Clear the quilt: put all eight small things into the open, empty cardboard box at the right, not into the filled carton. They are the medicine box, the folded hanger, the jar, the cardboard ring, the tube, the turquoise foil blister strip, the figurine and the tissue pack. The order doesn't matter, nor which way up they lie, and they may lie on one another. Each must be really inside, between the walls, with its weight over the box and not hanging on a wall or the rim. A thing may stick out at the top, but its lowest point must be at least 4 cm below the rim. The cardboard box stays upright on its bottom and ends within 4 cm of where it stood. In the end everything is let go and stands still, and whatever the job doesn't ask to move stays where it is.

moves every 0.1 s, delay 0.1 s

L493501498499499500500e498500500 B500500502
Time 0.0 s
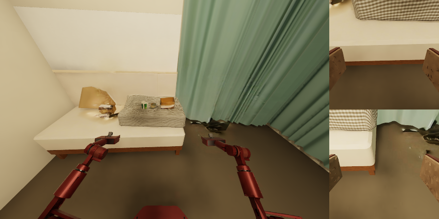C534 R599665385498560580600500502074e606641258 L396666387497560580600502502074e392640259 E500532

R500496502 L474503493497495499500e493500499
R500496502 L449506485494491498500e486499497
L425507476492487497500e479498496
R500498501 L409506465490483496500e473497494
R500498501 L399503453488481495500e469495493
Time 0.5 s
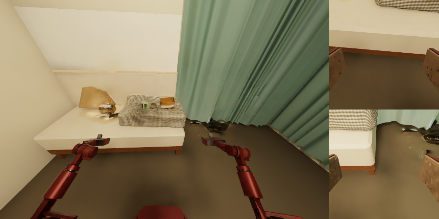C534 R599665385498560580600500502074e606641258 L366670376485570569598501521074e384639257 E500532

L395497441488480493500e465493491
L396489429490480490500e462491488
L404480420492480488500e462489486
L415472414493481487500e461486485
L431465414496484486500e463484485
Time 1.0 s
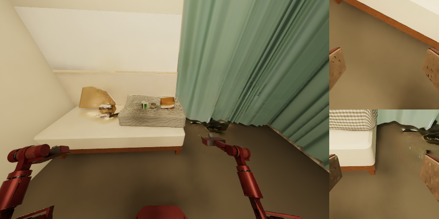C534 R599665385498560580600500502074e606641258 L312664336478586546583492556074e365634250 E500532

L444458413500486486500e464483483
L458453416503489487500e467482482
L470450422505492488500e469480483
L482449427507494489500e471480484
L492452435508497492500e476481485
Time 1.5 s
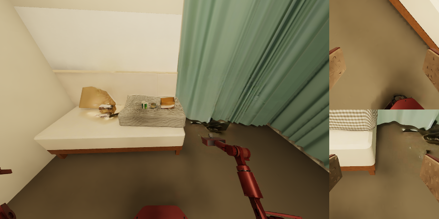C534 R599665385498560580600500502074e606641258 L291639292491588547566470569074e348624242 E500532

L499455441509499494500e479482486
L504461449508501496500e482483488
L505467458508501498500e485485490
L506474466507501499500e488488491
L506482476505502499500e492491494
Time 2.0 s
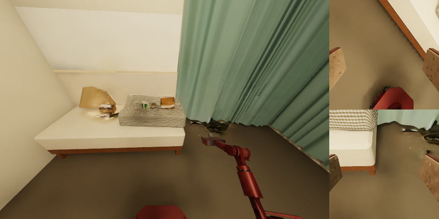C534 R599665386498560580600500502074e606641258 L292620266497581559564456563074e338616236 E500532

L504489486e495494497
L502495495e499498499
hold
hold
hold
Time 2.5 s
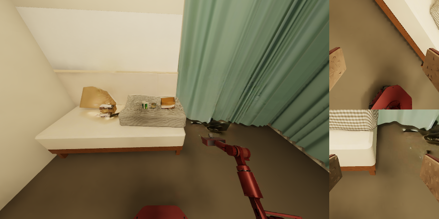C534 R599665385498560580600500502074e606641259 L293617263498580560565455561074e336614235 E500532

hold
B505501496
B510502492
B515503489
B518503487
B519504486
B519504486
B519504486
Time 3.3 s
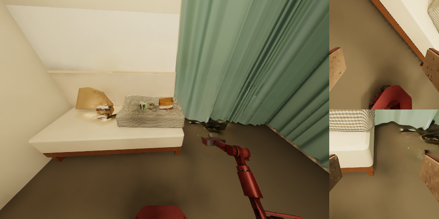C534 R595664383498560580600500503074e603640256 L290616260498580561565455561074e333613232 E500532

B519504486
B519504486
B519504486
B519503486
B519503486
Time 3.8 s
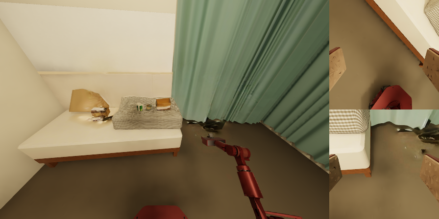C534 R596665386497560580600500503074e604641259 L291617261498580561565455562074e334614233 E500532

B519503486
B519504486
B519504486
B519504487
B519504487
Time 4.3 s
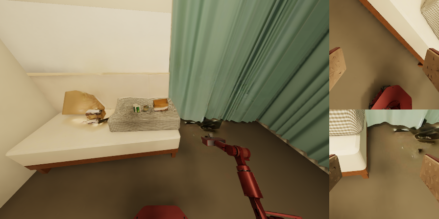C534 R600667387498560580600500502074e607643259 L294619264498580561565455561074e337616236 E500532

B519504486
B519504486
B519504486
B519504486
B519504486
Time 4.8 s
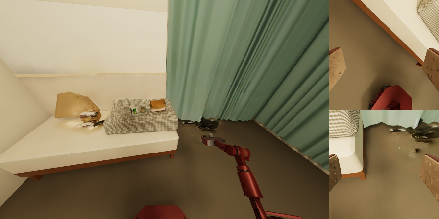C535 R598670384498560580600500502074e605645257 L292621262498580561565455561074e335618234 E500532

B519504486
B519504486
B519504486
B519504486
B519504486
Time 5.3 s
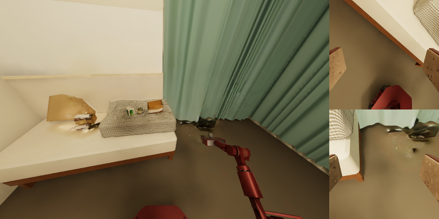C535 R598668383498560580600500503074e605644256 L292620260498580561565455561074e335617231 E500532

B519504486
B519504487
B519504487
B519504487
B519504486
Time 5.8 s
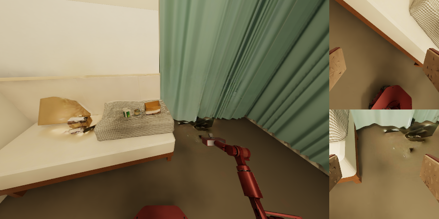C534 R597667386498560580600500503074e604643259 L291619263498580561565455561074e334616235 E500532

B519504486
B518503486
B518503486
B519503486
B519503486
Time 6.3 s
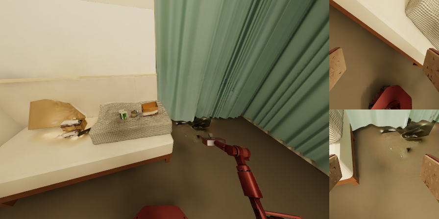C534 R595668385499560580600500501074e601644258 L288620266499580561565455561074e331617237 E500532

B519503486
B519503486
B519502486
B519502486
B519502486
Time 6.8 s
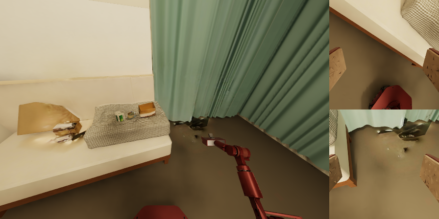C534 R598665386498560580600500502074e604641259 L292617264498580561565455561074e335614236 E500532

B519503486
B519503487
B520503486
B520502486
B520502486
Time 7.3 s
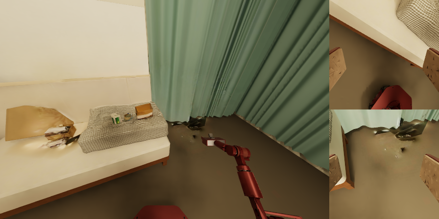C534 R597667387498560580600500502074e604643260 L291619266499580561565455561074e334616237 E500532

B519502486
B519502486
B519503487
B519503486
B519503486
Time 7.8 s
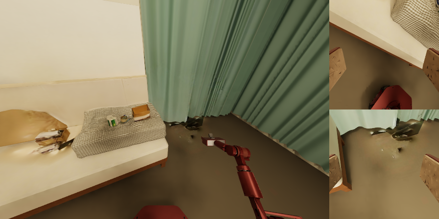C534 R598665384499560580600500501074e604641257 L291617265499580561566455560074e334614236 E500532

B519503486
B519502486
B519502486
B520502486
B520503486
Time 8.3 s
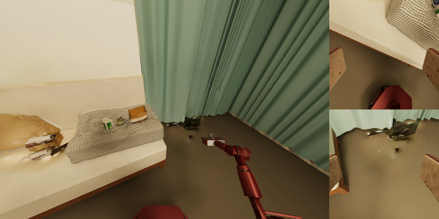C534 R599666392497560580600500503074e607642265 L294618267498580561564455562074e337615239 E500532

B520503486
B519503486
B519503486
B519502486
B519502486
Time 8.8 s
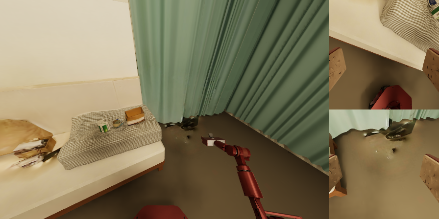C534 R596666388497560580600500504074e605642261 L292618260497580561564455562074e336615232 E500532

B519502486
B519503486
B519503486
B520503487
B520503486
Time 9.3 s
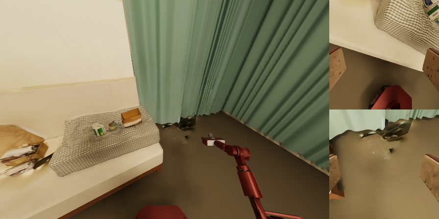C534 R596666383499560580600500502074e602642256 L289618263499580561565455561074e332615234 E500532

B520503486
B519503486
B519502486
B519502486
B519502486
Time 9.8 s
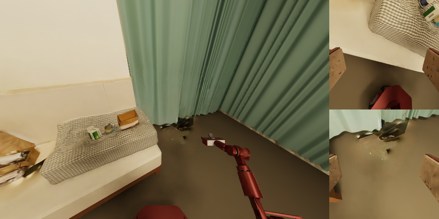C534 R597666387498560580600500503074e604642260 L291618264498580561565455561074e334615236 E500532

B519503486
B519503486
B519503486
B520503487
B520503487
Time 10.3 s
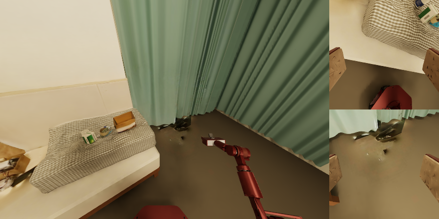C534 R595664386498560580600500502074e601640259 L288616265499580561565455561074e331613237 E500532

B520503486
B519503486
B519503486
B519503486
B519502486
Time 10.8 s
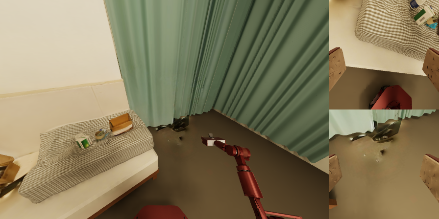C534 R597665386498560580600500503074e605641259 L292617262498580561565455561074e335614234 E500532

B520502486
B520502486
B520503486
B519503486
B519503486
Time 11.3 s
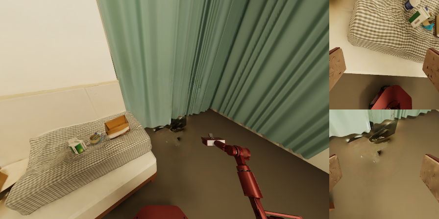C534 R600663383498560580600500502074e606639256 L294615261499580561565455561074e337612233 E500532

B519503486
B519503486
B519503486
B519503487
B519503487
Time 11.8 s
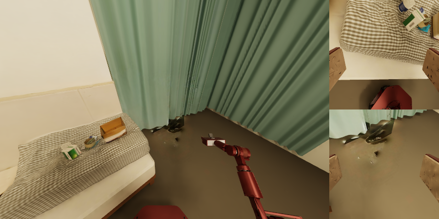C534 R597665387497560580600500503074e606641260 L293617261498580561564455562074e336614233 E500532

B520503486
B520503486
B520503486
B519503486
B519503486
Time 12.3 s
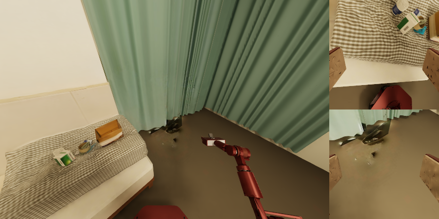C534 R598667384498560580600500503074e606643257 L293619261498580561565455561074e336616233 E500532

B519503486
B519503486
B520503486
B520503487
B520503486
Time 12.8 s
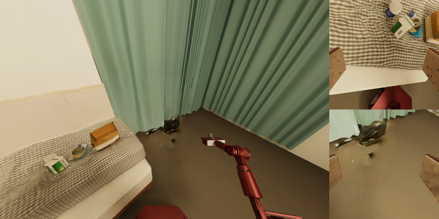C535 R598667391498560580600500503074e606643263 L293619266498580561565455561074e336616238 E500532

B519503486
B519503486
B519503486
B519503486
B519503486
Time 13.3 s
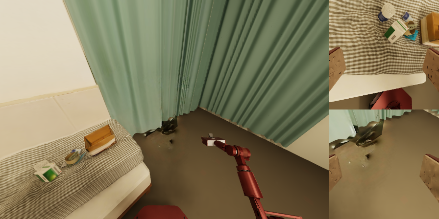C534 R597669383498560580600500502074e604645256 L291621261498580561565455561074e334618232 E500532

B519503486
B519503486
B520503486
B520503486
B520503487
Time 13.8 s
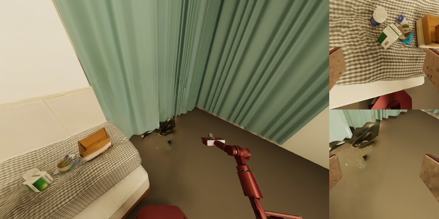C534 R597669384499560580600500501074e603645257 L290621265499580561566455560074e333618236 E500532

B519503487
B519503486
B519503486
B519503486
B515502490
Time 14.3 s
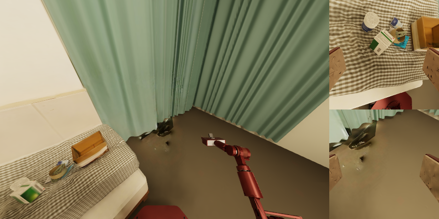C534 R600664388497560580600500504074e609640261 L296616261497580561564455562074e339613232 E500532

B510502494
B505501497
hold
hold
hold
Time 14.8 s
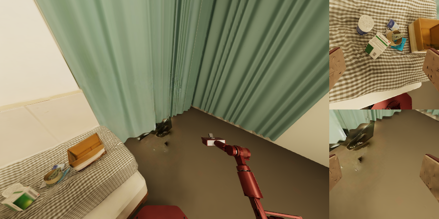C535 R598666385497560580600500504074e607642258 L294618258497580561564455562074e338615230 E505534

hold
E815566
E815566
E770524
E699501
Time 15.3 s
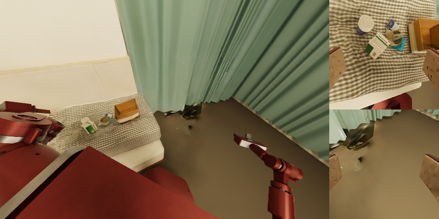C547 R649660336529560574593500463074e606636216 L320612342522580556584455531074e348609300 E531545

E628500
E557500
E512500
hold
hold
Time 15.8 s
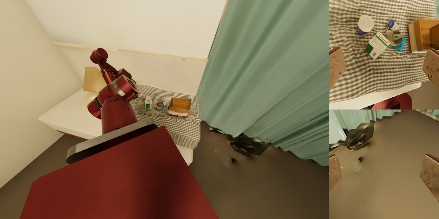C548 R682662216570560539548500412074e573638151 L432614431553580529584455471074e428611380 E563545

L503503502500501501500e502501500
L510512507499506503500e505501501
L520523513497512505500e510501503
L528533516495516507500e514501505
L534542516494520510500e518500506
L536549515494523512500e520500507
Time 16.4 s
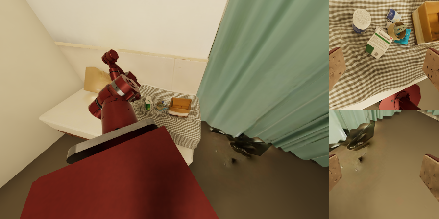C548 R682662216570560539548500412074e573638151 L442626437550586515581461456074e432612381 E563545

L536554511494525513500e523499507
L532555505494526514500e524498507
L526552503495526514500e524497507
L518546499495524514500e521496507
L512537498496521512500e519496505
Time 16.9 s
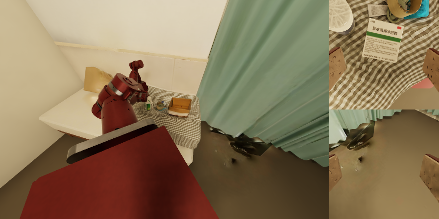C548 R682662216570560539548500412074e573638151 L458656440523596484557474422074e444611385 E563545

L506527497497516509500e514497504
L503515499498509505500e509498502
L501505500499503502500e503499501
hold
hold
